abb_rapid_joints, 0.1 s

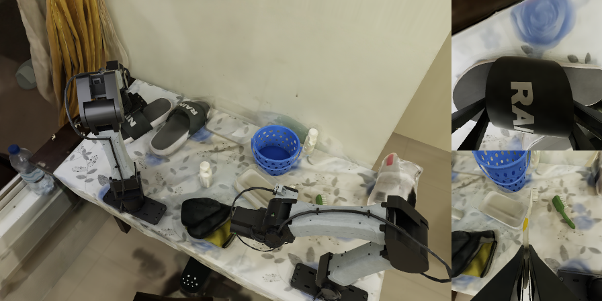R joints 97 70 44 -64 40 91, 86 -122 121, 63 8 -77, 11 -99 -2, 8. L joints 36 95 57 -38 1 -29, 270 503 54, 21 13 -97, 89 -42 14, 97. Camera -389 -185 1028, 55 25 -80, 42 -91 0
T_ROB_R: MoveAbsJ [96.7,69.5,44.4,-64.3,39.5,90.8], vmax, fine, tool0;
T_ROB_R: g_MoveTo 8.5;
T_ROB_L: MoveAbsJ [36.4,94.6,57.1,-38.3,1.5,-29.5], vmax, fine, tool0;
T_ROB_L: g_MoveTo 97.2;

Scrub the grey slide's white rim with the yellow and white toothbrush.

T_ROB_R: g_MoveTo 0.0;
T_ROB_L: MoveAbsJ [36.4,94.6,57.1,-38.3,1.6,-29.5], vmax, fine, tool0;
T_ROB_L: g_MoveTo 57.4;
